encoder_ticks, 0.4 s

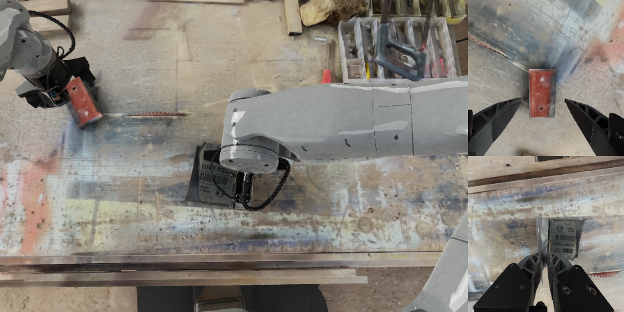R joints 14 -56 -31 -120 1 3 63, 305 -73 120, 0 0 -100, 21 98 0, 8. L joints 174 57 -135 -57 4 -43 -46, 517 301 59, 0 0 -100, -42 91 1, 78. Camera 150 -29 839, 25 -3 -97, -8 -100 2
2206,1412,1693,686,2060,2076,2762,8,4023,2694,516,1405,2093,1562,1526,78

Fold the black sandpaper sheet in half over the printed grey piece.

2185,1350,1716,731,2082,2095,2765,0,4023,2694,516,1405,2093,1562,1526,78
